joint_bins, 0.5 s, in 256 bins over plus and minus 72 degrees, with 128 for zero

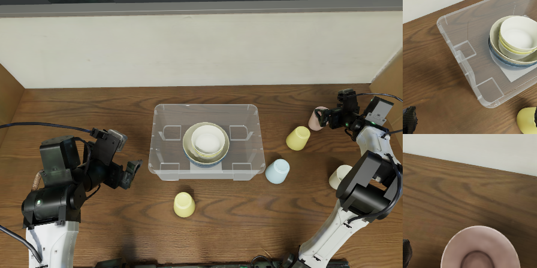R joints -33 128 98 -14 -39 -32, 538 -480 133, 81 22 -54, 26 -97 0, 92. L joints 8 60 67 -53 29 27, 290 214 287, 67 -38 -64, -49 -87 0, 92. Camera 21 20 883, 49 -2 -87, -3 -100 1

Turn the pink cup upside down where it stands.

128 130 125 133 128 128 254 128 128 128 128 128 128 253
